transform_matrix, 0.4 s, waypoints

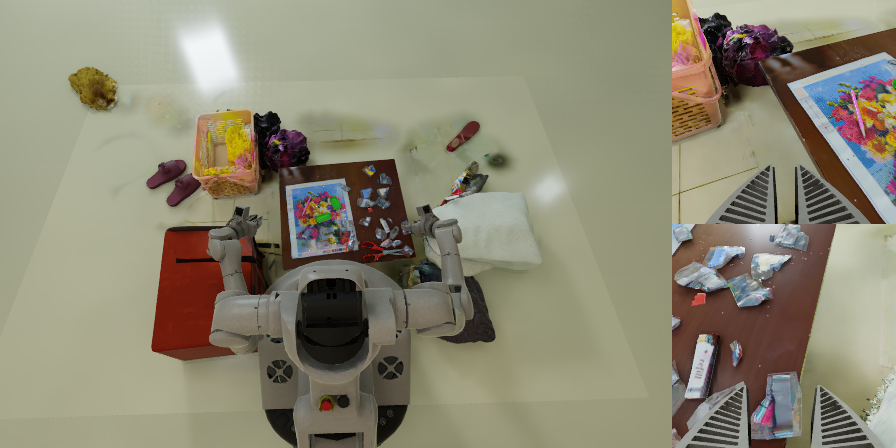R 546 -360 41, 51 23 -83, 33 -94 -5, 58. L 553 312 133, 66 -22 -72, -32 -95 1, 17. Camera -189 -2 1484, 46 -1 -89, -4 -100 0
right matrix: 0.793 0.327 0.515 0.546 0.242 -0.943 0.226 -0.360 0.560 -0.055 -0.827 0.041; gripper: 0.058
left matrix: 0.683 -0.318 0.658 0.553 -0.225 -0.948 -0.225 0.312 0.695 0.006 -0.719 0.133; gripper: 0.017

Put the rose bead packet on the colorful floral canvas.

right matrix: 0.820 0.310 0.480 0.569 0.238 -0.949 0.207 -0.354 0.520 -0.056 -0.852 0.023; gripper: 0.048
left matrix: 0.682 -0.319 0.658 0.553 -0.226 -0.948 -0.225 0.312 0.695 0.005 -0.719 0.133; gripper: 0.019
